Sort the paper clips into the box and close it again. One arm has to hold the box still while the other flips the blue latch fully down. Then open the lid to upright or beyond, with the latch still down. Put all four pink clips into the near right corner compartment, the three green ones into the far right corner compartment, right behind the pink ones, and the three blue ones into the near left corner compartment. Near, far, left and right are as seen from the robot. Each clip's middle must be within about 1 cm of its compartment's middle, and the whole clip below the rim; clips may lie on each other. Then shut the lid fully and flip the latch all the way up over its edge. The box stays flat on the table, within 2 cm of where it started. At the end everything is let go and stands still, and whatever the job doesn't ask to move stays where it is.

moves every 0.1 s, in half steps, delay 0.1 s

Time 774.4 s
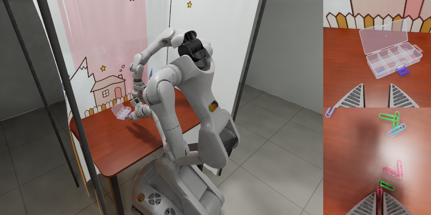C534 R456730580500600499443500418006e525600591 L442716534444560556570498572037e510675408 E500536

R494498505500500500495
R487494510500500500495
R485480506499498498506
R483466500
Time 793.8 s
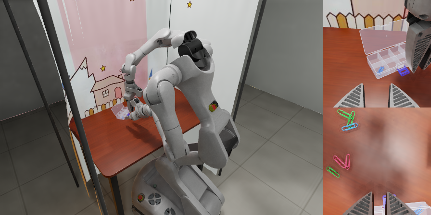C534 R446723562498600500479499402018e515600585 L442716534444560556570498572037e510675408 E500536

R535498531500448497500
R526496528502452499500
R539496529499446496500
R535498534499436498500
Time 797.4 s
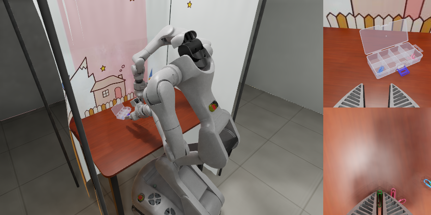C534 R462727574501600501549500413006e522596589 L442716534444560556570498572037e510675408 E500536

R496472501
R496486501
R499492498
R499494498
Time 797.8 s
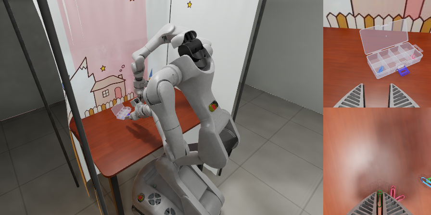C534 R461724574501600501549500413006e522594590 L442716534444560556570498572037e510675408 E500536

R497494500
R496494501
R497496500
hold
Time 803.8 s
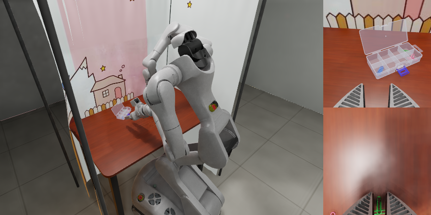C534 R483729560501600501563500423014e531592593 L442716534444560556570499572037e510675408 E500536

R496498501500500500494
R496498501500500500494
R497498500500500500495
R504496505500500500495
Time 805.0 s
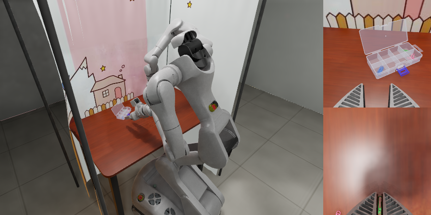C534 R486723561501600500563500422006e536587595 L442716534444560556570499572037e510675408 E500536

R500496503
R500496503
R500496503
R500498503
R498498501
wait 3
R485498504
R470494507501500502500
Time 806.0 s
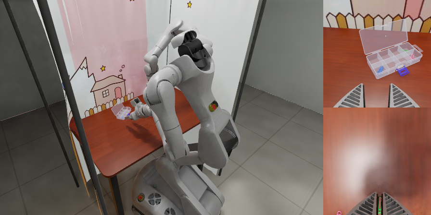C534 R485722562501600500563499422006e534587594 L442716534444560556570498572037e510675408 E500536

R434492519502502503500
R411490524501506502500
R387496529501506502500
R374504532502506503500
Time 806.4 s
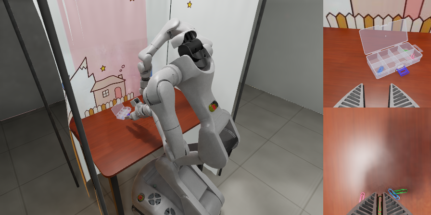C534 R467719567499600501560501420006e526588590 L442716534444560556570498572037e510675408 E500536

R370508533502506503500
R370510530500506503500
R385512523500506503500
R401514514501504504500
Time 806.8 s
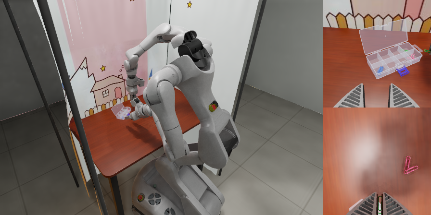C534 R441719574497600502556504417006e512593582 L442716534444560556570498572037e510675408 E500536

R434522499
R460526487
R483520488
R494512492
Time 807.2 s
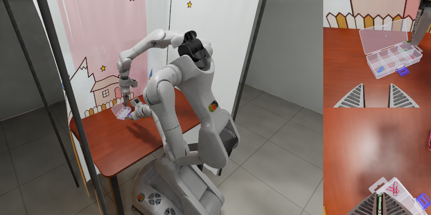C534 R432722574495600503555505417006e505599577 L442716534444560556570498572037e510675408 E500536

R496508495500500500514
R496506495500500500510
R499504498500500500505
hold
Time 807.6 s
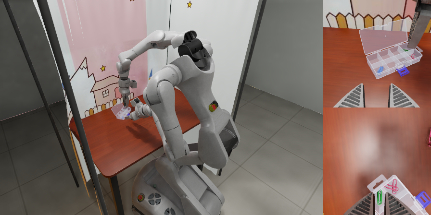C534 R432722573495600502555505417015e505600576 L442716534444560556570498572037e510675408 E500536

hold
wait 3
R511494504
R523488508
R552486503499504498505
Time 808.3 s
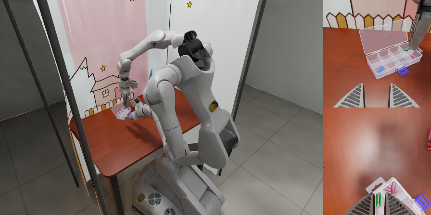C534 R434722574495600502556504417015e508598578 L442716534444560556570498572037e510675408 E500536

R580488500498508497505
R607496493498512494500
R619502486498516494500
R605506484498514494500
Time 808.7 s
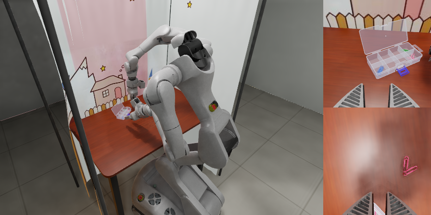C534 R454723571499600501549502413019e517594586 L442716534444560556570498572037e510675408 E500536

R584506489498510497500
R552514496499506498500
R524522499
R507516500
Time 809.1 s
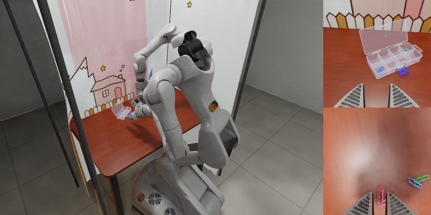C534 R464725570500600501545501411019e524594591 L442716534444560556570498572037e510675408 E500536

R509510498
R504504499
R504504499
R504502499
R503502500
hold
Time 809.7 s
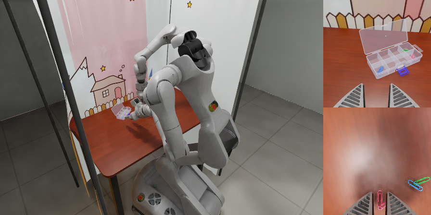C534 R465726570500600501545501411019e525595591 L442716534444560556570498572037e510675408 E500536

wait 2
R503504500499502498500
R507508502499504498500
R508512504500504500500
R508512504500504500500
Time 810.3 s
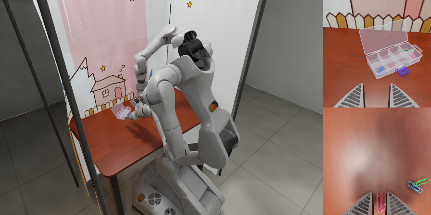C534 R466727570500600501543500410019e525595591 L442716534444560556570498572037e510675408 E500536

R506512501
R503510500
R501508502
R500506503
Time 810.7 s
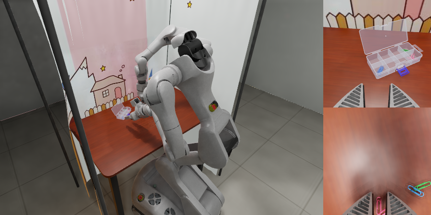C534 R467729570501600500542499409019e525596591 L442716534444560556570498572037e510675408 E500536

R498506504
R498504504
R498504501503500500495
R498504501503500500495
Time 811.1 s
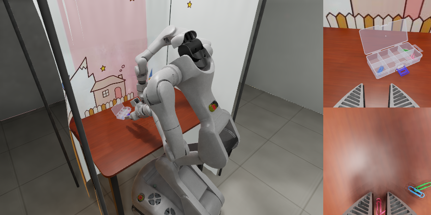C534 R467729570501600500541500409017e525597591 L442716534444560556570498572037e510675408 E500536

R498502501500500500493
R497502502500498500494
R497502502500498500495
R498502501500500500495
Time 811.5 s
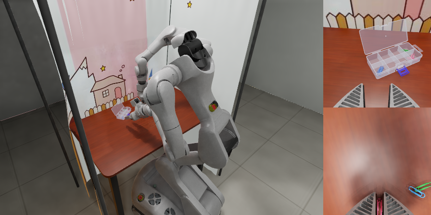C534 R467730570501600500541500409007e526597591 L442716534444560556570498572037e510675408 E500536

R506498505500500500495
R513494508500500500495
R517480510502500499495
R514466512503500500495
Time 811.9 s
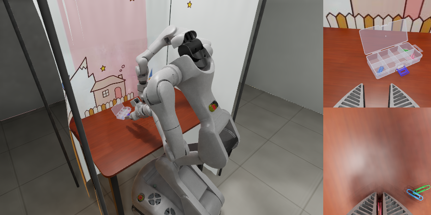C534 R469729571501600500542500409006e527596592 L442716534444560556570498572037e510675408 E500536

R507464510501500502506
R504470509
R502482506
R502492503
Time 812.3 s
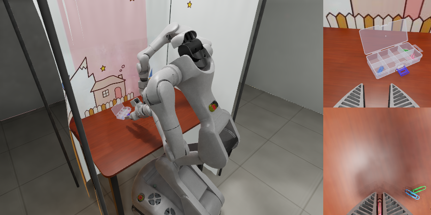C534 R470724572500600501542501409006e529593593 L442716534444560556570498572037e510675408 E500536

R504496502
R502496503
R502496503
R502496503
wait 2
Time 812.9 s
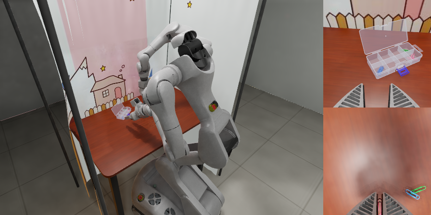C534 R470723572500600501542501409006e529592593 L442716534444560556570498572037e510675408 E500536

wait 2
R490498500
R480494500500496500500
R450490500500492503500
R424486505501488504500
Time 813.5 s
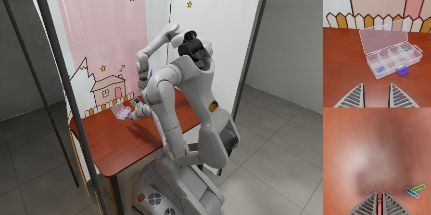C534 R466722572500600500543500410006e526592591 L442716534444560556570498572037e510675408 E500536

R402492503501484504500
R390500500499482506500
R401508494499484506500
R420514490501488504500
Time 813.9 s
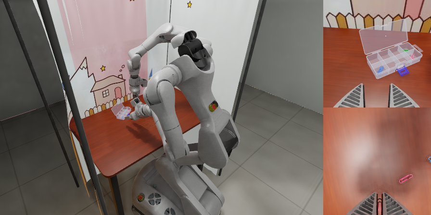C534 R448720574497600500553502415006e516594586 L442716534444560556570498572037e510675408 E500536

R446518485500492503500
R465520484
R482514489
R488508491
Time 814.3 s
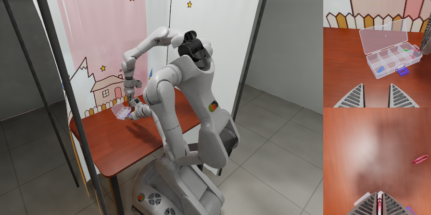C534 R441722573497600500555502416006e511597582 L442716534444560556570498572037e510675408 E500536

R492504493500498503514
R494504495500498503514
R494504495498500501509
R494502495
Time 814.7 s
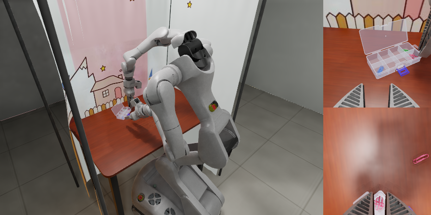C534 R440723572496600500555502416018e511597582 L442716534444560556570498572037e510675408 E500536

R496502495
R498502497
hold
hold
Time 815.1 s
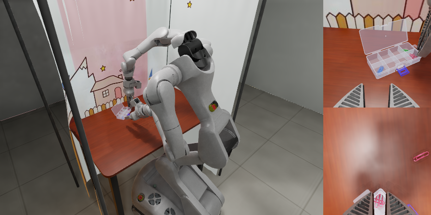C534 R440723572496600500555502417018e511597582 L442716534444560556570498572037e510675408 E500536

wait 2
R511494504
R522488509
R530484510500520500500
R538488507500540497500
R552496496499568496500
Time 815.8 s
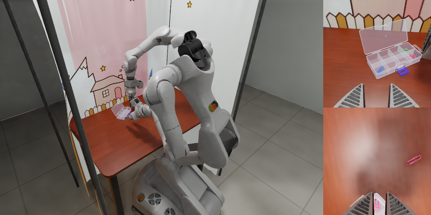C534 R444720572495600500543502410018e515597585 L442716534444560556570498572037e510675408 E500536

R565508487498588494500
R572514483497592492500
R559510489497570492500
R562510489498582491500
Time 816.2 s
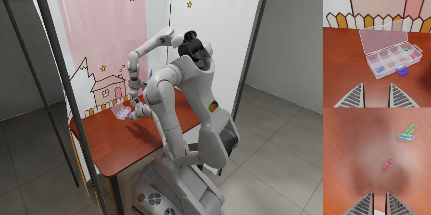C534 R453722568498600499493499400018e521599589 L442716534444560556570498572037e510675408 E500536

R550510490501574494500
R536508495502560499500
R520514500502534499500
R510522503502514499500e501504502
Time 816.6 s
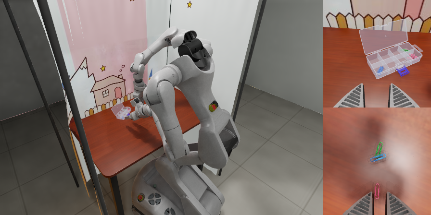C534 R459724567500600500453500412018e528600592 L442716534444560556570498572037e510675408 E500536

R507518500
R506508498
R505502496
R506502498
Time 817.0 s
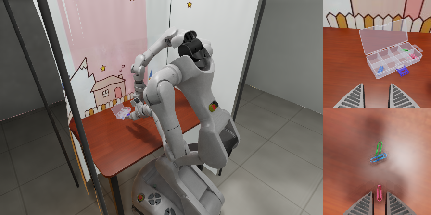C534 R459726567500600501451501413018e528600593 L442716534444560556570498572037e510675408 E500536

R506502498
R506502498
hold
hold
hold
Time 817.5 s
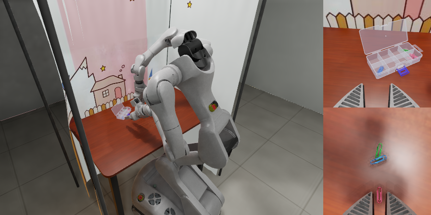C534 R460726567501600500451501413018e528601593 L442716534444560556570498572037e510675408 E500536

hold
R500508500
R498516501
R500518503
R501516504
R500510503
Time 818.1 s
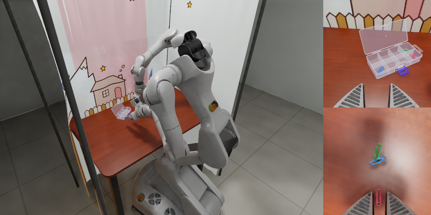C534 R460728567501600500451500413018e528601592 L442716534444560556570498572037e510675408 E500536

R500508503
R498508504
R498508504
R500506503500500500495
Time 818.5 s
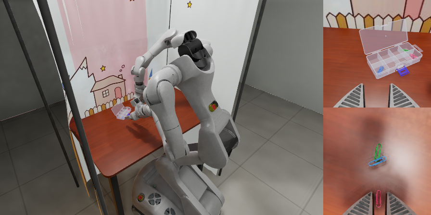C534 R460729567501600500451500413018e528602592 L442716534444560556570498572037e510675408 E500536

R500504503500500500495
R501504504500498500493
R500502503500498500495
R501502504500500500495
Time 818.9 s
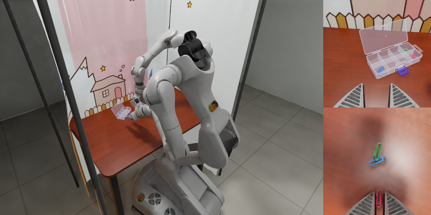C534 R460730567501600499451500413007e528602592 L442716534444560556570498572037e510675408 E500536

R501502502500500500495
R501488502500500500495
R501474502500500500495
R498464501500500500495
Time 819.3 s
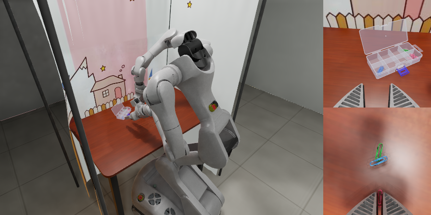C534 R461728567501600500451500413006e528601592 L442716534444560556570498572037e510675408 E500536

R496460501500500500506
R494472499
R492486499
R492492496
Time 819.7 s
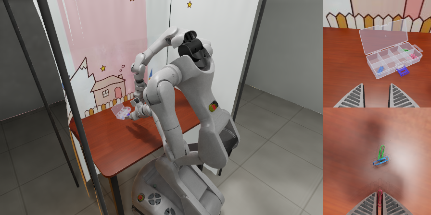C534 R461724567502600500451501413006e529599593 L442716534444560556570498572037e510675408 E500536

R492492496
R492492496
R493492498
R496496498
R496498498
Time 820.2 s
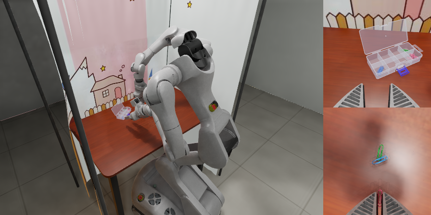C534 R460723567501600500451501413006e529599593 L442716534444560556570498572037e510675408 E500536

hold
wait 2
R491496502498506501500
R482492503498512501500
R461490514501530502500
